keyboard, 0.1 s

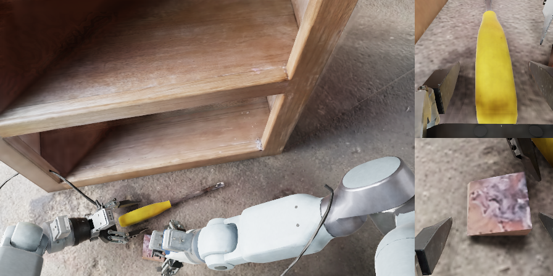R -123 1202 137, -51 86 7, 13 0 99, 91. L -174 1200 223, 83 47 30, 34 0 -94, 72. Camera 1212, 0 94 35, 100 0 0

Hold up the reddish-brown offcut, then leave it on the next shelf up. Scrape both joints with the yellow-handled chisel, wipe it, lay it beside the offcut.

R> w1 x41 L> x42
